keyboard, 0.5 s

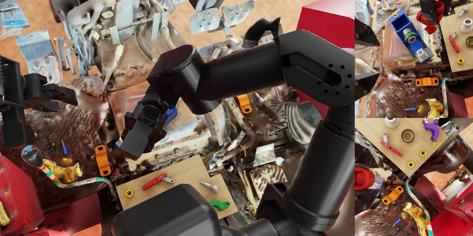R -111 858 338, -31 95 -7, -88 -25 40, 36. L -283 764 412, 28 92 28, -93 33 -14, 48. Camera 1167, 0 90 44, 100 0 0

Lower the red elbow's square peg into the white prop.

R> a40 f28 w27 k6 e10 l6 x36 L> a38 f3 w13 q3 j3
